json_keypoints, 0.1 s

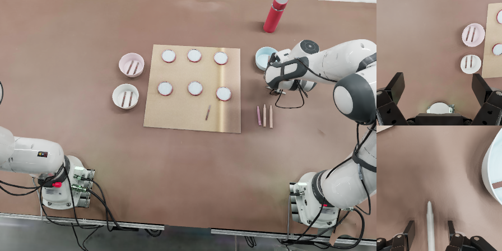R 460 -378 13, 3 6 -100, 94 -33 1, 50. L 539 501 478, -2 -3 -100, -7 -100 3, 87. Camera -150 0 1206, 31 2 -95, 7 -100 1
{"right": {"points": [457.1, -384.9, 132.6, 427.5, -366.0, 12.6, 493.2, -389.2, 13.0]}, "left": {"points": [542.0, 504.6, 597.9, 535.5, 447.2, 479.8, 543.4, 554.3, 476.2]}}

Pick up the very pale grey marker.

{"right": {"points": [453.9, -385.7, 133.7, 424.0, -366.8, 13.8, 489.6, -390.0, 14.0]}, "left": {"points": [542.0, 504.6, 598.0, 535.5, 447.2, 479.8, 543.3, 554.4, 476.3]}}
